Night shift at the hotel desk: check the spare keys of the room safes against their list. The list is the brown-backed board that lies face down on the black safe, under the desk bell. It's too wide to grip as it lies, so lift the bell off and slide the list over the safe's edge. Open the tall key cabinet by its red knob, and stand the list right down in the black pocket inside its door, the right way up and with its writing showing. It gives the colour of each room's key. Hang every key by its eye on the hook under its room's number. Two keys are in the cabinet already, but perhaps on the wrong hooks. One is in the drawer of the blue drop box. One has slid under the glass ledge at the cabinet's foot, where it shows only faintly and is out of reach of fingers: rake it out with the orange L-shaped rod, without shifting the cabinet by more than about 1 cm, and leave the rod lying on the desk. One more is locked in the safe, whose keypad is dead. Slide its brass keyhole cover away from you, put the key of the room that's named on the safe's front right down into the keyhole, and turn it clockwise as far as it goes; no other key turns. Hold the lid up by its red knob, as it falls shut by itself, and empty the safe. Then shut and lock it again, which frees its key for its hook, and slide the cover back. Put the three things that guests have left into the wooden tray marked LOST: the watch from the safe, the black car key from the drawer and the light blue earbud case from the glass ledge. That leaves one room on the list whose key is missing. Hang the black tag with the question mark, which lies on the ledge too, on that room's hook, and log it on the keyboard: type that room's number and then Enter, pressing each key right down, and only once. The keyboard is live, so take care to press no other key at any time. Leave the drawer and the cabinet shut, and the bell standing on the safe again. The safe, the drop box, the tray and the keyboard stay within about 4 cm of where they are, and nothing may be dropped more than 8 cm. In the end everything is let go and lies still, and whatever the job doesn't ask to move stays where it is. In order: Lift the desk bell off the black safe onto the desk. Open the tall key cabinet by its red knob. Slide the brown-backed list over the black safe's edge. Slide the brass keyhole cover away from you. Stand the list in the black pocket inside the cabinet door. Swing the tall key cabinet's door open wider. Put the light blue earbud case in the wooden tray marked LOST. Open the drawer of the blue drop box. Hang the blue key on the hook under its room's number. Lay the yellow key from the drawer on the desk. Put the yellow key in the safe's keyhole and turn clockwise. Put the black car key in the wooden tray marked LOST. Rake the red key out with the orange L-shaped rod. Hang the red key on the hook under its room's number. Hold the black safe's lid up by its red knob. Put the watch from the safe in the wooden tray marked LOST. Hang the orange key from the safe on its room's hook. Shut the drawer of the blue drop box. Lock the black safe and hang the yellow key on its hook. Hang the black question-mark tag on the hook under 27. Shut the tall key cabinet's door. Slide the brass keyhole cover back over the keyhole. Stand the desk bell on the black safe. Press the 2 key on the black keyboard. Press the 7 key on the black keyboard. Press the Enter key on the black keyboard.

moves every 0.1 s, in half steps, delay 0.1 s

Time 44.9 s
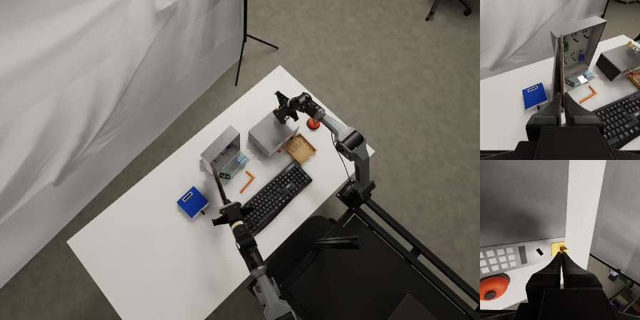C573 R541825412470590532438457565000 L480793293467563571593507537004

L496528502483500495497
L496532502486500495497
L497532503487500496497
L499528504489500498497
L497526506489500498497
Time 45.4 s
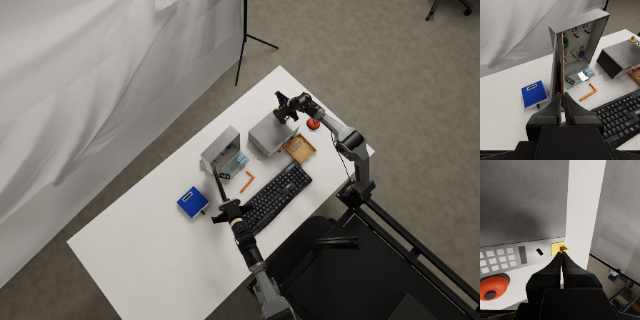C573 R541825412470590532438457565000 L480794294468566568593507537004

L497524506490500499497
L496518504492500500497
L497510503493500499497
L499508501
L497508500
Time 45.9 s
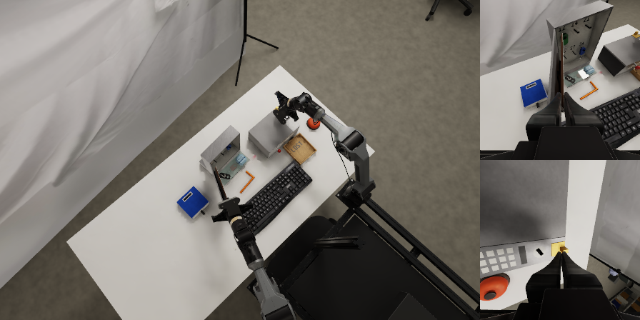C573 R541825412470590532438457565000 L479797295469568566593508536004

L497506500
L497506500
L500506500
L499504499
L499504499
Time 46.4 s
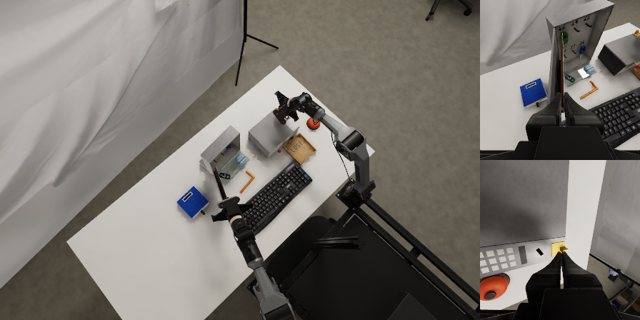C573 R541825412470590532438457565000 L479797295469569565593508536004

hold
hold
hold
R497496489497506503507 L499502499500500500514
R492492476496512504507 L501502499500500500509
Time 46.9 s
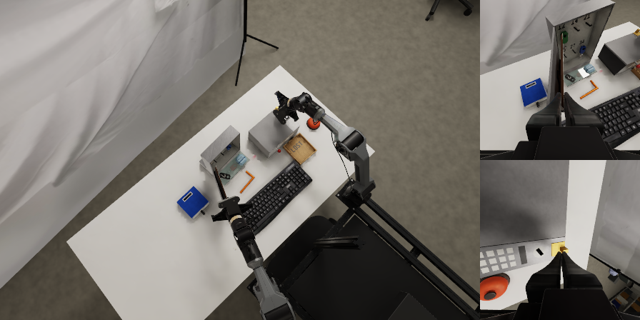C573 R541825412470590532438457566000 L479798295469570565593508536005

R485484451493524507512
R480476430492532509510
R476472419492540512515
R478472418492544515511
R489484444495532512505
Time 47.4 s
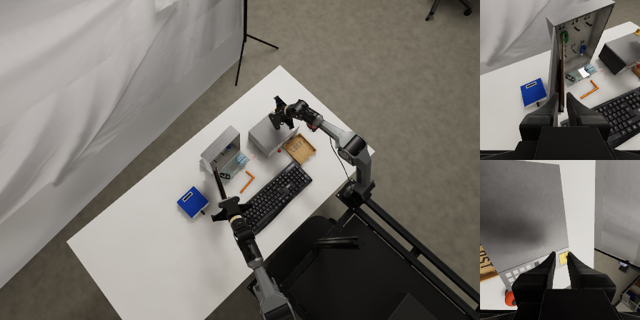C573 R536821399472590534457457579022 L479798295469570565593508536013

R490486448496532513510 L505490488
R490486442496534513510 L510478477
R486486436494542519514 L514466467502502504500
R478486432494544522510 L517458461500504508500
R476492437495544523515 L510466466502512521506
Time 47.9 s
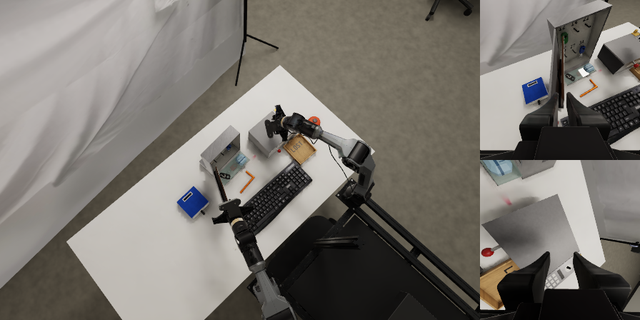C573 R533819387473588538480456588039 L480794292468569565593509536013

R475496442496544526511 L504478471503520530506
R471502446496542526514 L502486477502526537509
R468506449494540527510 L499484483505526542506
R462510452493540529514 L498484485506524544508
R458516454493538529510 L498486487506524544506
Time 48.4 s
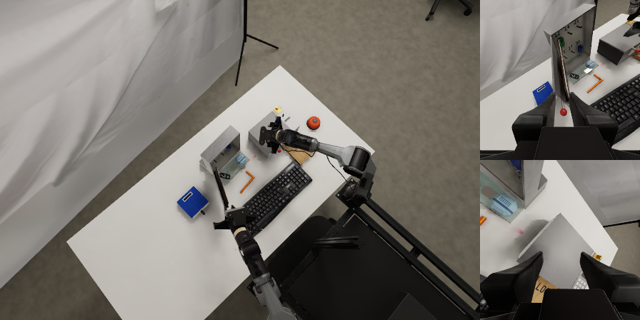C573 R525819374470584544518459590066 L482791286464561571593531521025

R451524453492538530508 L497490486505522545508
R448536453490536532500 L498492485506522546506
R445544453489534530500 L498496485505520545508
R443548453487532529500 L498498485504520547505
R460536467490522520500 L499496489504514534500
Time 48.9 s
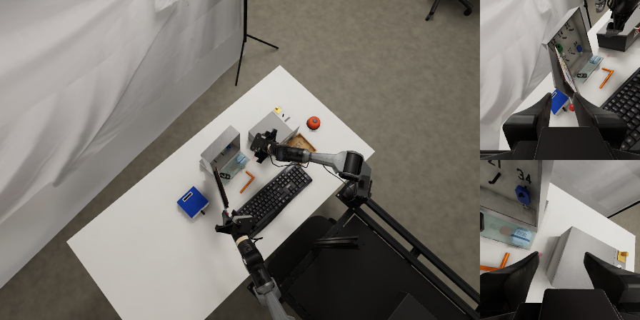C573 R515824365465580548546470584074 L481792282459550577583554509036

R459534468491520522500 L501498490506512532505
R452534464490520523500 L504502487507512531505
R455530470491520522500 L504502490506510529500
R453536463488518522500 L504504487503510532500
R451538458487518523500 L505508483505512537500
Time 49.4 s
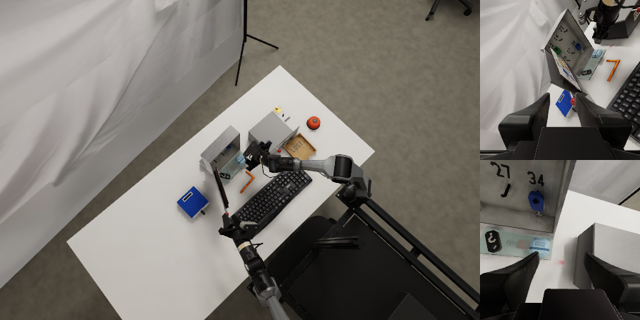C573 R506833357461579548562484577074 L482795280457541581571571502042

R459532465490514520500 L505506486504510531500
R469526472491512516500 L508510483503510535500
R473520476494510513500 L510514477503510541500
R484510485496506510500 L514520470504510547500
R491504495499502504500 L514520470504510547500
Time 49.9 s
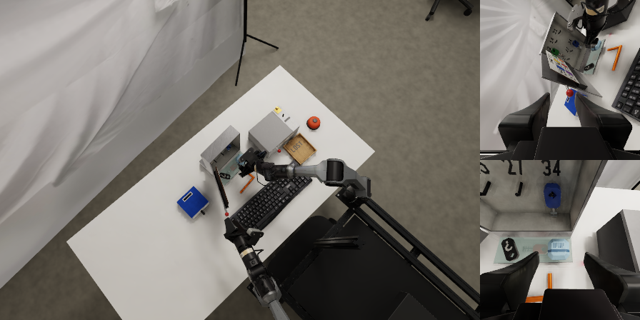C573 R499840350456577546570497571074 L484800275456531584552585496042

L507510477504506534500
L504506487506504529500
L503506494506504529500
L503506497506504527500
L496502504505500515500
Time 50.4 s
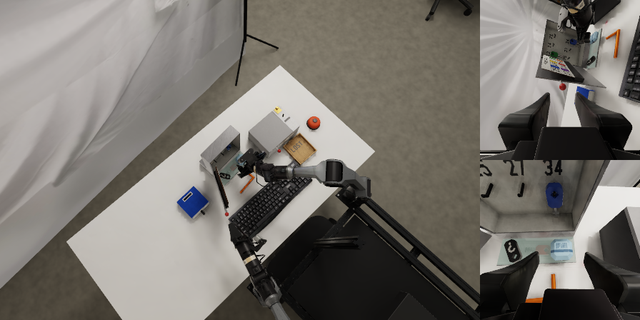C573 R498840349455577546571499570074 L486804271454519587529595494042

L491500510505500507500
L489498515
L491498516
L491496516
L491492513
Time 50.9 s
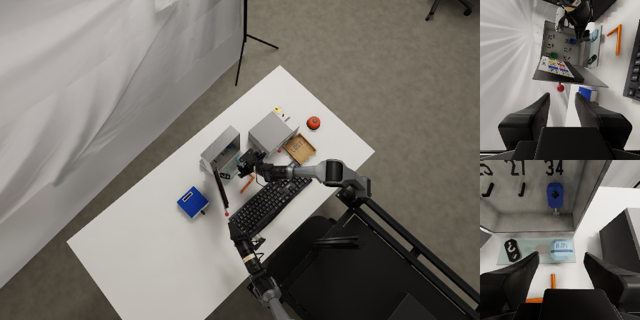C573 R498840349455577546571498571074 L485806273454517587525597494042

L493488510
L495486506
L496486504
L496486504
L496486504
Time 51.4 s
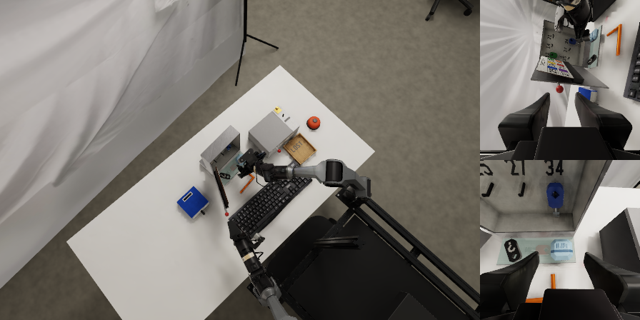C573 R498840349455577546571498571074 L484806274455517587526597494042

L494490503
L496494502
hold
hold
hold
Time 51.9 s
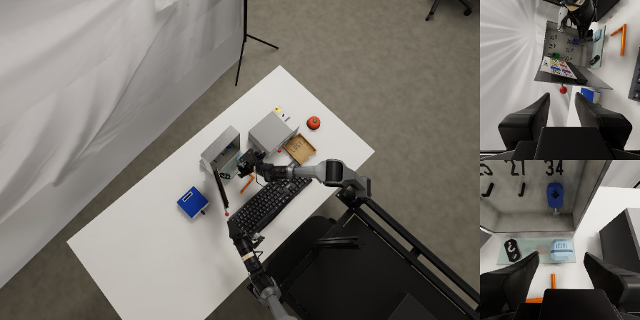C573 R498840349455577546571498571074 L484804275454515588525597496042

hold
R497508503500496500500 L492504512499498499500
R493518507499492501500 L483508525
R488532513500488503500 L479508535499498499496
R488540513499486501500 L480506536
R491540510499486499500 L486506530500500500500
R493536507500490497496 L490504523
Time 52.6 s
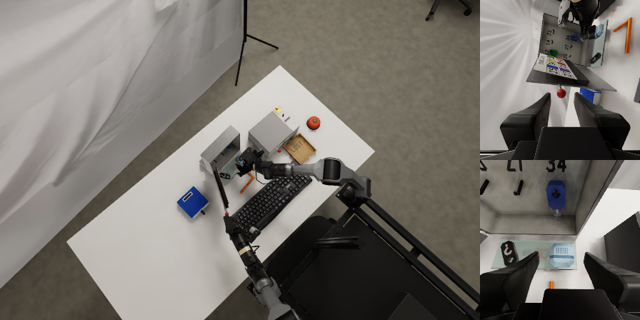C573 R496844352451576544566500575074 L480807280453518586527596494039

R494530503 L494502516
R494526500 L496500513
R493518502 L499500510
R490512505 L500502508
R489510503 L502500507
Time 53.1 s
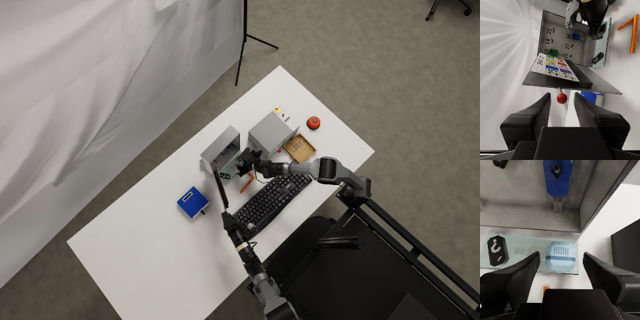C573 R495850353452577542564498577071 L478807283453518586527596495039

R490508502 L502500504
R494506500 L503500503
R496504499 L503500503
R496500499 L503500503
R496500499 L503500503
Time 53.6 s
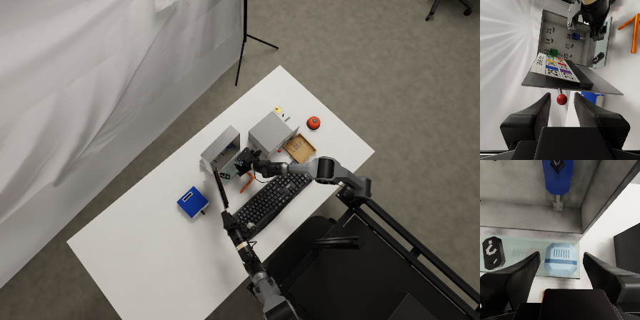C573 R494851354452577542563497577071 L478807283452518586527596495039

R496500499 L503500503500500500495
L503500503501500501495
R497500500497500503495 L501500501501500501491
R499500499499500501495 L500500500500500500491
R500500500499500501491 L501502499500500500491
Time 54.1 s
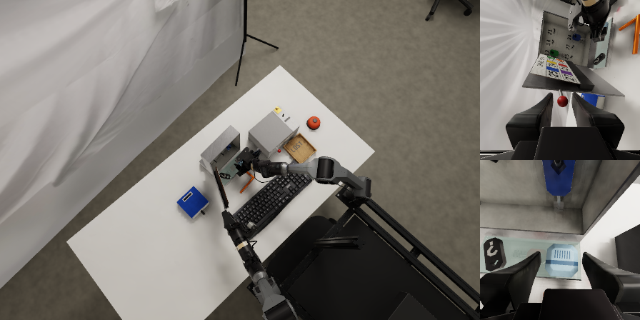C573 R494851354451576542563499577067 L478807284453517586526596495029

R500502500500502500491 L501504499499500499491
R501502499500500500491 L501502499499500499491
R501502499500500500491 L501502499499500499491
R501500499500500500491 L501504499499500499492
R501500499500500500491 L501502499500500500492
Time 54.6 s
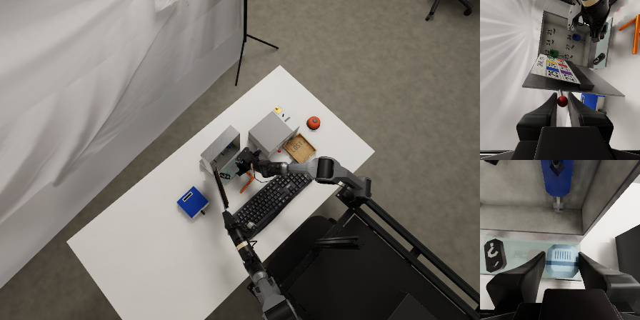C573 R494851354450576542564499577051 L478807284453517586526596495017

R501502499501500499491 L500502500500500500495
R501502499501500499495 L500502500500500500495
R501502499500500500495 L501502499500500500505
R501502499499500499495
R501502499499500499506
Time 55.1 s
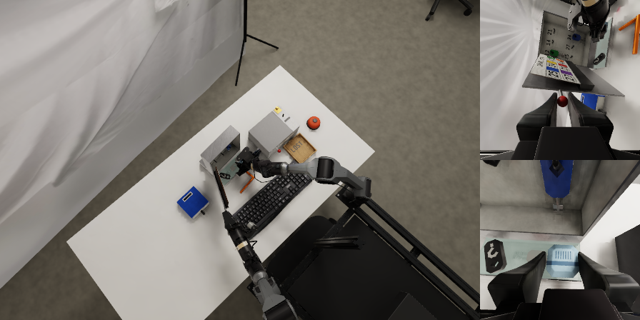C573 R493851354450576542564499577050 L478807284453517586526596495017

hold
hold
hold
hold
hold
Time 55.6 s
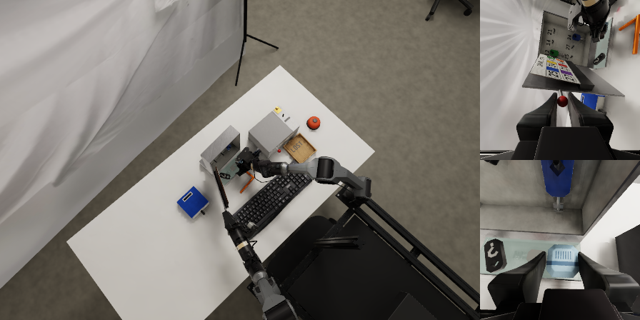C573 R494851354450576542564499577050 L478807284453517586526596495017

hold
hold
hold
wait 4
R507484495 L480500495499494499500
R512470490 L463500490500488500500
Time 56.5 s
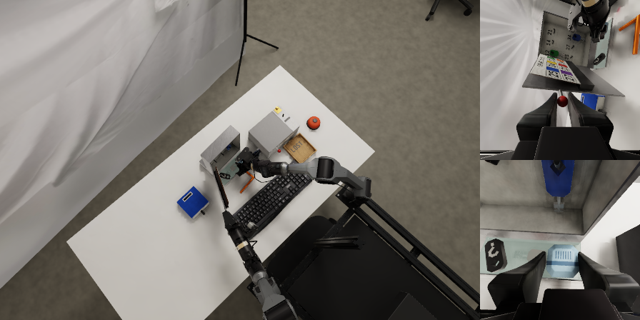C573 R493851354450576541564500577050 L478807284453517586526596495017

R530462482499496499500 L437500486500480500500
R544456475499492499500 L413500483501474499500
R541462475499490499500 L417500487500476497500
R548474474496488499500 L420500495500478497500
R559484470491484498500 L419500500500480497500
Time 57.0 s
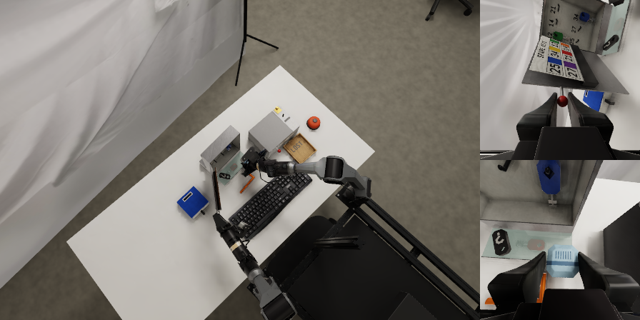C573 R503845351453579539562499578050 L465807281441516579525597499017

R571492467490482499500 L417500503500480497500
R575494474490482499500 L416498510500482497500
R577494478490486502500 L417500514500484497500
R577492481492486503500 L416500515500486497500
R578492482493488505500 L418498522500488497500
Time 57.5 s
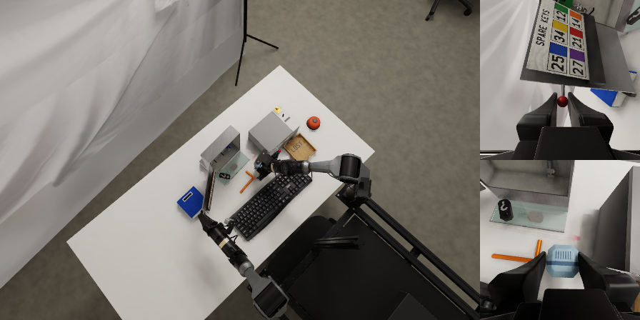C573 R518846345453583528555503583050 L451807281432516572525597503017

R577492486495490506500 L421500528500490497500
R577494489496492507500 L424500531500492497500
R578494498498494509500 L427500536498494496500
R578496503499498510500 L428500540498496496500
R577496508499500510500 L431500543498496496500
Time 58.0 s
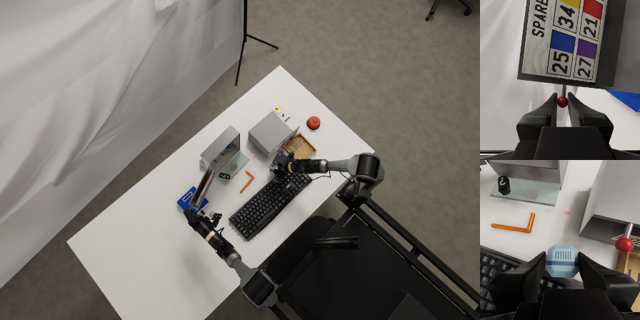C573 R537846343451584522551507586050 L435807286428516567525597504017

R575496519503504511500 L441500541
R574494529506506511500 L452500538
R571494535509508511500 L458500535
R567494542510512509500 L466502529
R563494549513516509500 L473502524
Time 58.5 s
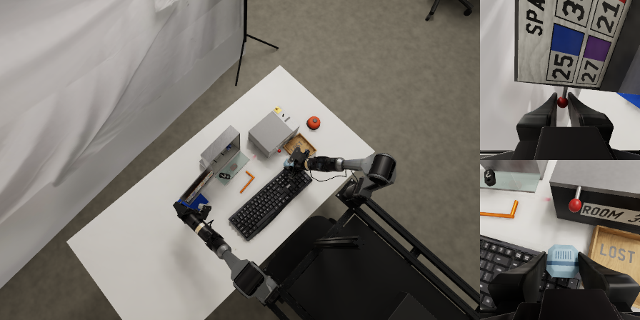C573 R554846348449582526555508583050 L425807293427516566525597504017

R562494557515520508500 L478502521
R540492542513514506500 L484502515
R540490545513514504500 L488502510
R548490552514516502500 L492502509
R549492550514516502500 L493502507
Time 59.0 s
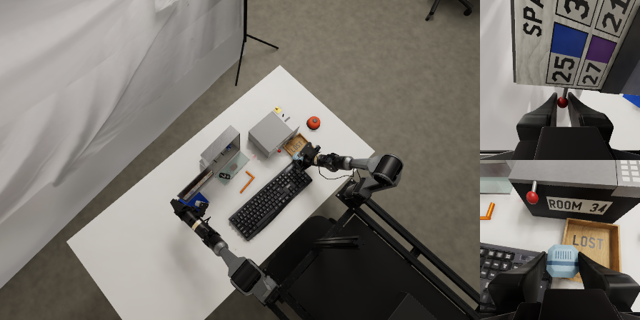C573 R565847357451579536564504577050 L422807296427516566525597504017

R537502539511514502500 L493502507
R525508529511510502500 L493502507
R515520519509506502500 L495502506
R508532512506502503500 L496502504
R502532507 L499502501501500499526
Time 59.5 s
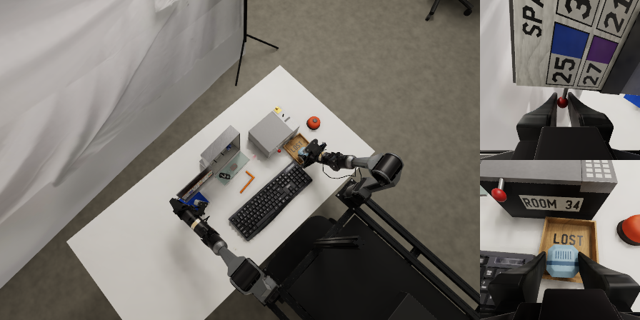C573 R572850363455578544570500571050 L421807297427517566526596504017

R499528504 L499502501501500499526
R497516503 L500498500501500501515
R499508501 L500492500
R499504501 L500490500
L500490500
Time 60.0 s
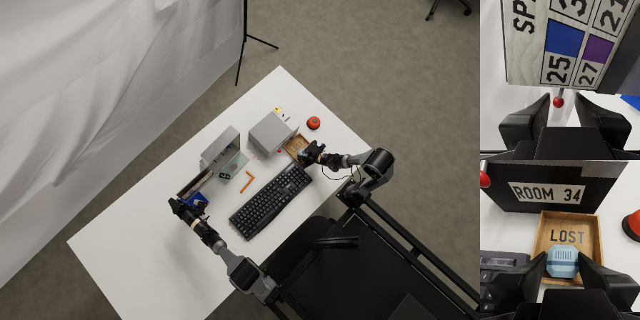C573 R572854363455577545570500571050 L421809297427519566528596504041

L514488488
L527486476
L548492460501500496500
L560496452504500490500
L555514466509498476500
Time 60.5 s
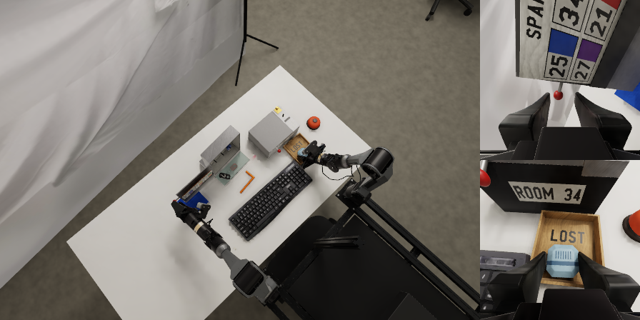C573 R572854363454576545570500572050 L426808292427519566529596504041

L545532484512498463500
L538544494512496454500
L537550495510494450500
L537552495509492449500
L536552493509492449500
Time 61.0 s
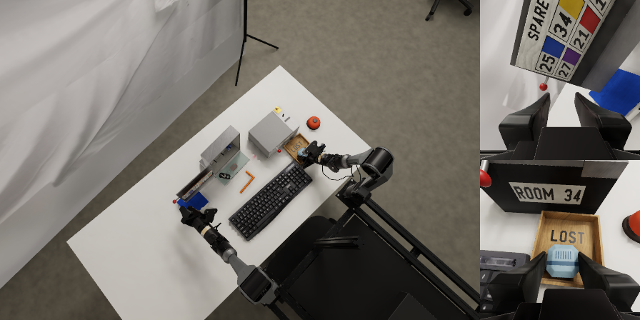C573 R572854363453576545570500572050 L434814289432532566552584513041

L535550491508490450496
L535550491508488450500
L535550491506484452500
L533548490506482452500
L531544490505482453500
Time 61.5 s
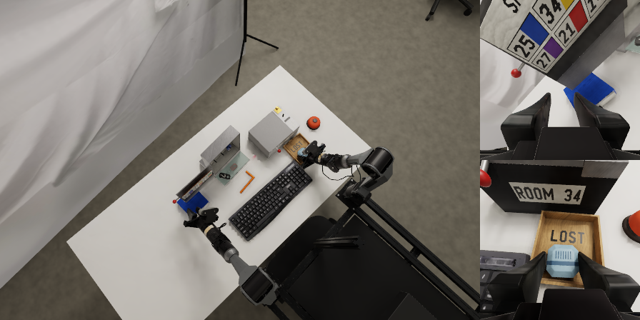C573 R572854363453576545570500572050 L441824288440550562575562523038

L528542490505478453500
L525538493503478455500
L522536496502476456500
L520538496501472457500
L520542496498474458500
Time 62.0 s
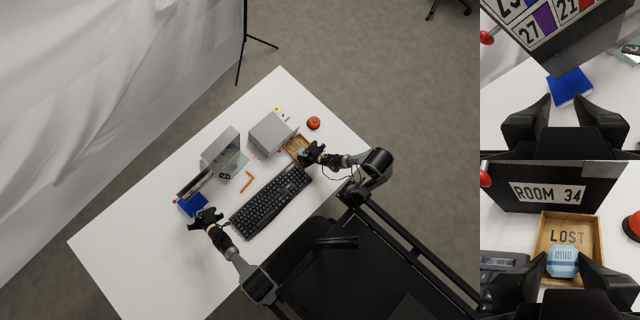C573 R572854363453576545570500572050 L446832287449565556586535538038

L517540494498470458500
L517538494498468458500
L513526495497476470500
L510524495496478475500
L510522495493478478500
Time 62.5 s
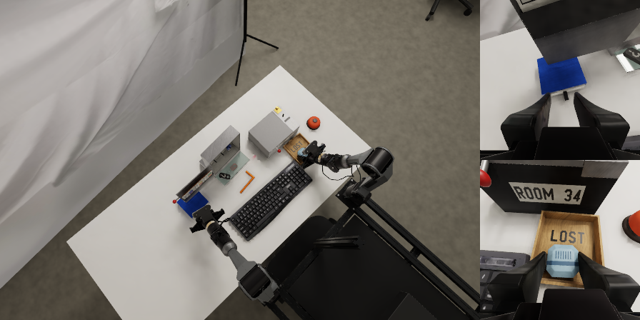C573 R572854363453576545570500572050 L449838286457578546583514554038

L510522495496478478500
L508522494495478479500
L507522493493478478500
L508520494495478479500
L508516494495482482500
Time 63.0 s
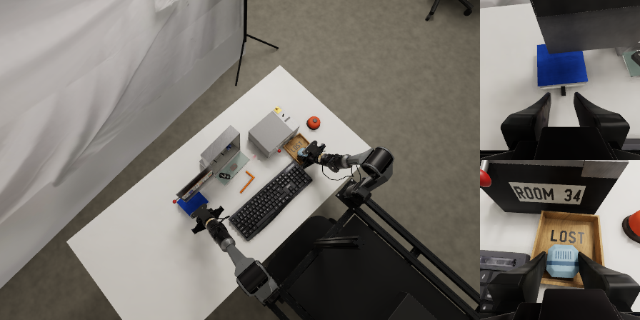C573 R572854363453576545570500572050 L450842285462584538575504566038

L508514494495484485500
L507510495497490489500
L506506497498494493500
L504504498
L504504498
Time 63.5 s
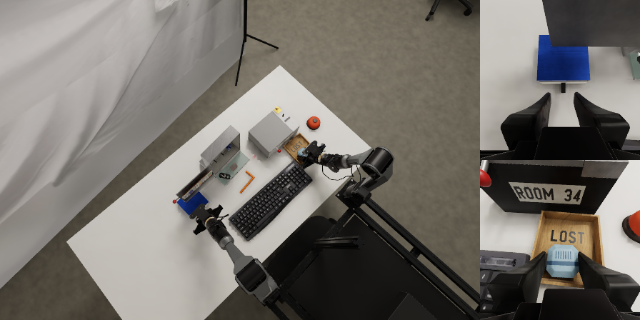C573 R572854363453576545570500572050 L450844284465587534570501572038

L504504498
L503502500
hold
hold
hold
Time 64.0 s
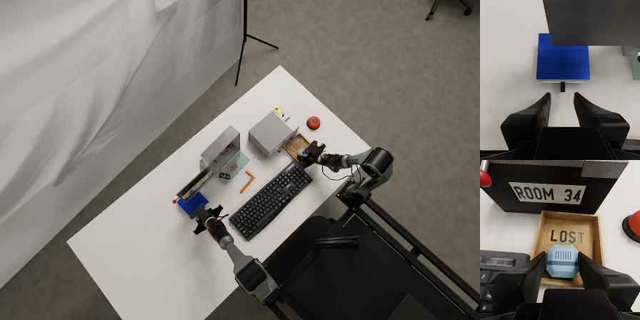C573 R572854363453576545570500572050 L451844284466588533569500572038

hold
R500500500500500500514 L496516504
R500500500500500500508 L493530510
L489544515500502503500
L484548521502504504500
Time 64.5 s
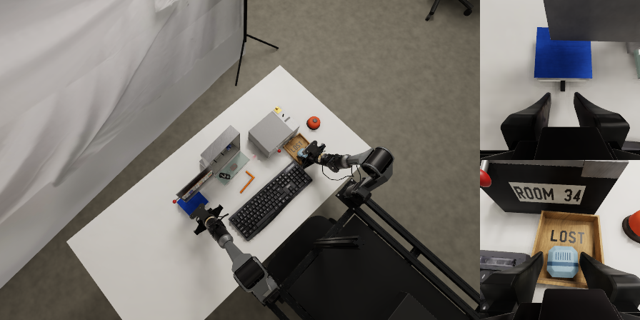C573 R572854363453576545570500572059 L451848284467589531568500573038

L483538519503504506500
L485528516503504506500
L488514513504504504500
L491504510504504504500
R504482496 L492498509503502506500
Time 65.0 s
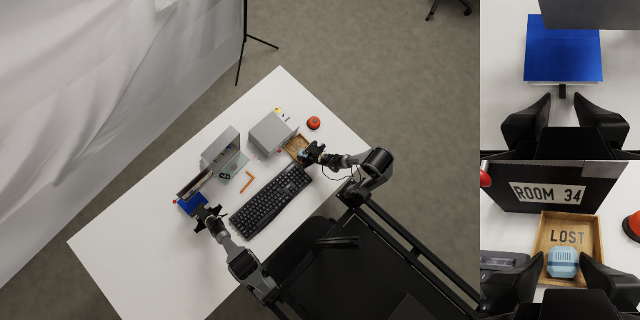C573 R572854363453576545570500572058 L450856286467589531569500572038

R508464491 L492496506
R508440485 L492496506
R505426483500500500500 L495496506
R501444487 L495496506
R469450496505494507495 L496498504503504503495
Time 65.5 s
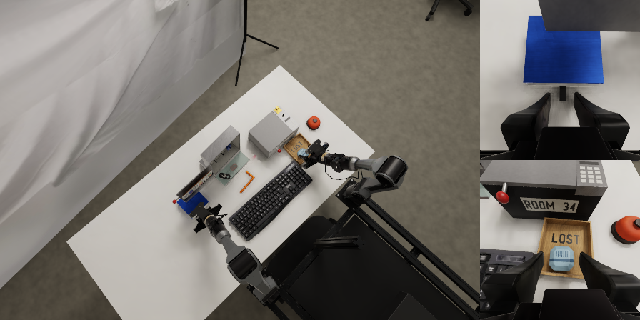C573 R574845362454576546570499571058 L449856287466588532569501572038

R441452506508492512495 L497500503501502501495
R421444509512490516500 L499500501500502500491
R440456510509494514500 L500502497500500500491
R438458509509496514500 L500500497500500500491
R431456508509494514500 L499500499500498500491
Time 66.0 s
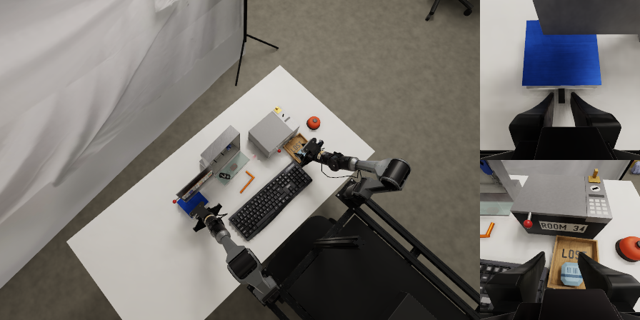C573 R564837362446570547567501575053 L448855288465588533570501571025

R418448507512494516500 L500500497500500500491
R435458506509496514500 L500500497500500500491
R434460505509496514495 L501500499499500499492
R428458502509496517495 L501500499500500500494
R415450501511494518495 L501500499500500500495
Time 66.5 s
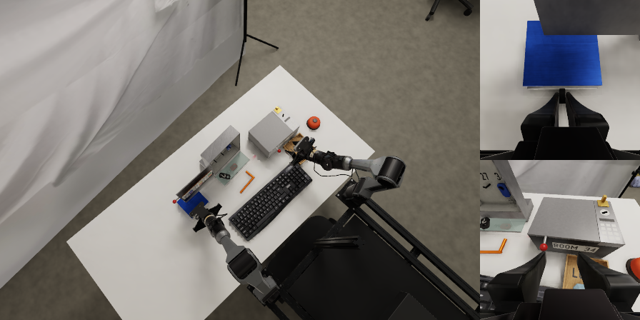C573 R551830363439563549564502577050 L448855287465588533570501571010

R434458502508496515500 L501500499500500500495
R433460499508498515494 L501500499500500500495
R426460498509498514495 L501500499500500500495
R415454496509498517500 L501500499500500500506
R435462497509498514500
